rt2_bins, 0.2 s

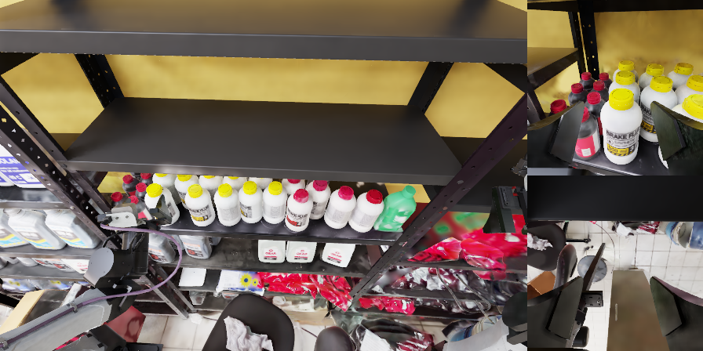R 275 -563 195, 46 1 -89, 1 -100 -1, 87. L 330 356 173, 93 19 32, 20 -98 -1, 87. Camera -49 9 703, 68 3 -74, 5 -100 0

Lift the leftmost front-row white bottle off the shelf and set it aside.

0 128 128 128 128 128 128 0 131 126 122 130 131 129 0
